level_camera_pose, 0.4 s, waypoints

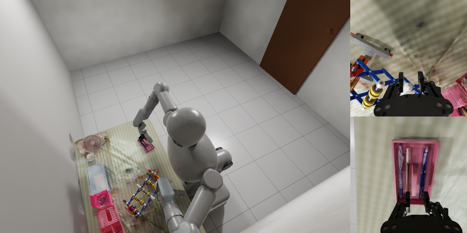R -286 1527 920, 0 100 0, -76 0 -65, 24. L -77 1408 373, -2 100 1, -6 1 -100, 27. Camera 1615, 0 79 61, 100 0 0
R428882480500600500424500435024 L481852343498600501494501400027

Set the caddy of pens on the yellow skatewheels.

L482853342500600500495500400028
